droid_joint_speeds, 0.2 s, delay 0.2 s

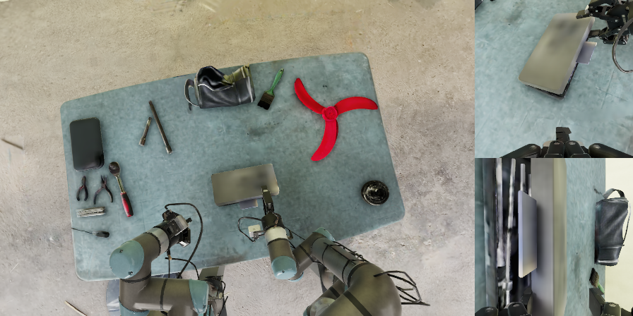R joints 120 -70 151 -222 -114 108, 386 -29 108, 82 0 -57, 57 0 82, 62. L joints 77 -120 130 -113 -107 -131, 336 257 250, 16 -34 -93, -90 -43 0, 0. Camera 390 76 1233, 13 -2 -99, -17 -99 0

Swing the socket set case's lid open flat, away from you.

[0.01, 0.01, 0.00, 0.00, 0.00, 0.00, 0.29, 0.00, 0.00, 0.00, 0.00, 0.00, 0.00, 1.00]
